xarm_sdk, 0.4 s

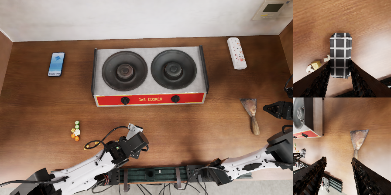R 245 -503 163, 40 43 -81, 1 -88 -47, 54. L 137 87 32, 30 -15 -94, -37 -93 3, 45. Camera 31 23 899, 36 -1 -93, -3 -100 -1
right.set_servo_cartesian([245.1, -503.0, 162.8, -149.8, -20.7, -11.3])
right.set_gripper_position(487)
left.set_servo_cartesian([137.4, 87.4, 31.8, 178.4, -19.5, -21.2])
left.set_gripper_position(408)

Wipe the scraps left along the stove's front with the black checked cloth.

right.set_servo_cartesian([245.2, -503.1, 162.8, -149.8, -20.7, -11.3])
right.set_gripper_position(491)
left.set_servo_cartesian([144.7, 157.5, 28.5, 180.5, -20.8, -5.0])
left.set_gripper_position(0)
